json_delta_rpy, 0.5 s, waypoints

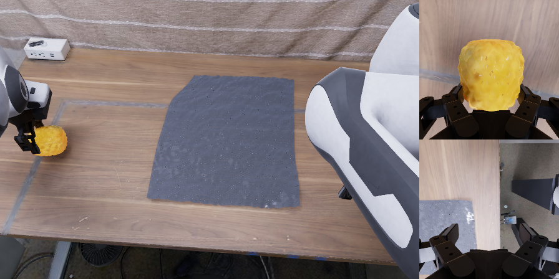R 335 -254 325, 1 2 -100, -100 4 -1, 85. L 551 482 75, 0 -1 -100, -99 -17 0, 70. Camera -14 -36 871, 60 4 -80, 6 -100 0

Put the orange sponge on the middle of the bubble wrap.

{"left": {"position": {"x": 22.2, "y": -100.8, "z": 53.1}, "rotation": {"roll": 0.2, "pitch": 0.2, "yaw": 0.1}, "grip": 0.36}}
